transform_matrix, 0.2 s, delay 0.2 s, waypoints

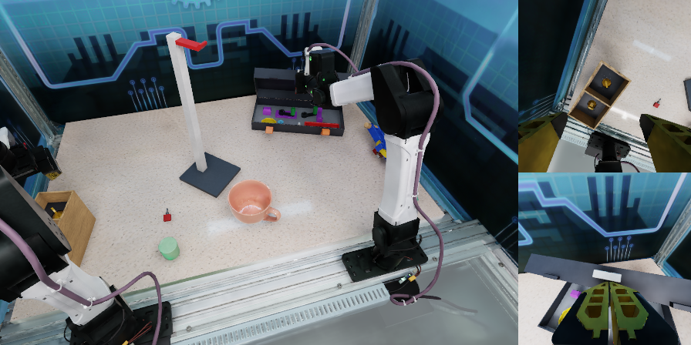R 571 -296 184, 94 -12 -33, -14 -99 -1, 0. L 261 435 228, 23 10 -97, 37 -93 0, 93. Camera -225 73 694, 64 -17 -75, -26 -96 0
right matrix: 0.323 -0.135 0.937 0.571 -0.054 -0.991 -0.124 -0.296 0.945 -0.010 -0.327 0.184; gripper: 0.000
left matrix: 0.898 0.373 0.234 0.261 0.360 -0.928 0.099 0.435 0.254 -0.004 -0.967 0.228; gripper: 0.093

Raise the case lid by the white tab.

right matrix: 0.307 -0.120 0.944 0.618 -0.034 -0.993 -0.115 -0.317 0.951 0.003 -0.309 0.202
left matrix: 0.897 0.376 0.232 0.262 0.363 -0.927 0.096 0.434 0.251 -0.002 -0.968 0.228
